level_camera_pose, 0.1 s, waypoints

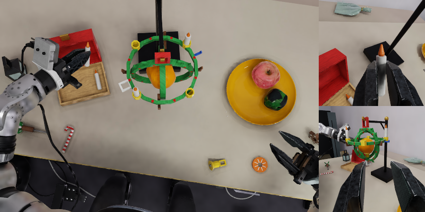R 245 617 76, -76 -26 60, 62 1 79, 30. L -171 644 282, 62 33 71, 78 -32 -53, 10. Camera 828, 0 97 24, 100 0 0
R561654269424474560562501579030 L457661320562533571578468447010

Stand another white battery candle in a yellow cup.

R561654269425474560562501578030 L465647323575509566565473429000
